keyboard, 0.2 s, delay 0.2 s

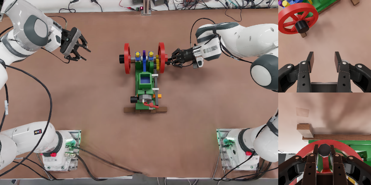R 165 971 549, -83 56 0, 1 1 -100, 24. L -295 742 467, 42 91 0, -46 21 -86, 43. Camera 1042, -3 94 33, 100 3 0

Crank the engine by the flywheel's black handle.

R> r2 s7 x24 L> x1
